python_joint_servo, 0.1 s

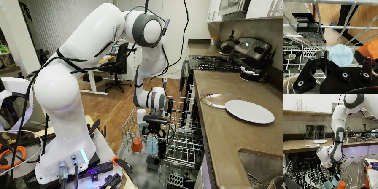R joints -8 47 7 -124 -40 142 -2, 390 -33 -248, -37 -30 -88, -63 78 0, 78. Camera -24 -490 410, 52 72 -46, 81 -59 0
arm.servo_j([-0.136, 0.820, 0.126, -2.167, -0.699, 2.474, -0.037])
arm.gripper.move(0.078)

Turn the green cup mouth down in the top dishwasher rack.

arm.servo_j([-0.140, 0.800, 0.137, -2.175, -0.688, 2.460, -0.045])
arm.gripper.move(0.077)
